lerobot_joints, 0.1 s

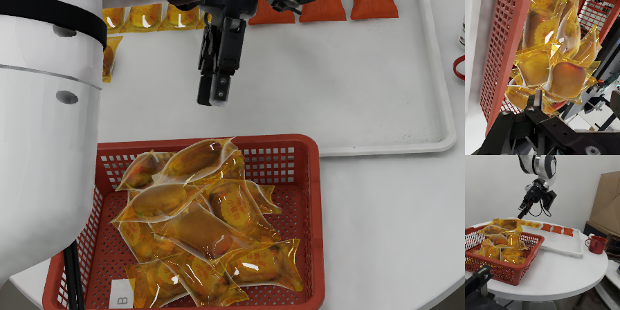R joints 3 56 -6 -71 8 76 -116, 519 22 184, -76 9 -64, -61 -43 67, 76. Camera -97 -209 855, 61 21 -76, 19 -97 -12
{"j1.pos": 3.3, "j2.pos": 55.6, "j3.pos": -5.6, "j4.pos": -70.6, "j5.pos": 8.1, "j6.pos": 76.2, "j7.pos": -116.1, "grip.pos": 86}

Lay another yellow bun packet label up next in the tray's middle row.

{"j1.pos": 3.2, "j2.pos": 55.9, "j3.pos": -5.6, "j4.pos": -70.4, "j5.pos": 8.3, "j6.pos": 76.3, "j7.pos": -115.9, "grip.pos": 86}
